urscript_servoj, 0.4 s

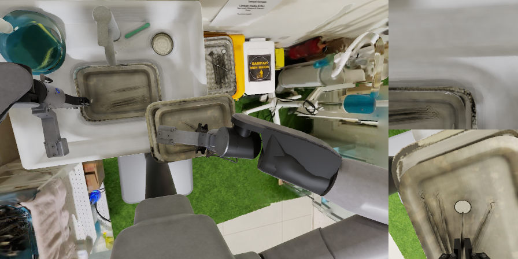R joints 126 40 -133 -123 92 57 21, 259 -116 123, -15 9 -98, 96 -24 -17, 5. L joints -97 47 128 -85 15 -52 -46, 378 240 9, -18 -13 -98, -6 99 -12, 29. Camera 397 20 738, -17 -21 -96, -4 -97 22
servoj([2.1920, 0.7015, -2.3167, -2.1425, 1.6018, 0.9979, 0.3750]) # right
rq_move(238) # right
servoj([-1.6966, 0.8191, 2.2257, -1.4749, 0.2609, -0.9043, -0.8048]) # left
rq_move(150) # left

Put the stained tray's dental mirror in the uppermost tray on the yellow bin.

servoj([2.2111, 0.7021, -2.3318, -2.1413, 1.5957, 0.9807, 0.3831]) # right
rq_move(255) # right
rq_move(147) # left
